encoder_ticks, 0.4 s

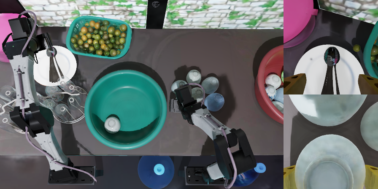R joints 22 96 48 -20 10 21, 333 -205 25, 41 -1 -91, -2 -100 1, 70. L joints 13 131 139 -60 -2 -4, 557 449 230, 59 18 -78, 31 -95 1, 62. Camera 26 -8 1084, 32 0 -95, 0 -100 0
2296,3141,2598,1821,2161,2286,70,2201,3534,3625,1365,2026,2002,62

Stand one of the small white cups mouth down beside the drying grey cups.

2295,3143,2597,1824,2164,2287,36,2201,3534,3625,1365,2026,2002,62
